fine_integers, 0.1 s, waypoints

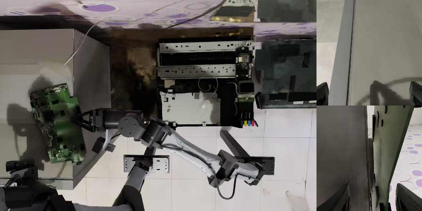R 271 391 382, 1 100 2, 7 -2 100, 49. L 115 557 472, 2 83 -55, 100 -3 0, 86. Camera 399 96 1118, -12 7 -99, -1 -100 -7
27053,39118,38178,-943,-21655,-22163,4854,11547,55688,47153,-16516,-16088,-8878,8601

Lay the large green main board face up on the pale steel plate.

27407,38969,38717,-1177,-21678,-22517,688,11491,55700,47169,-16511,-16121,-8834,8566
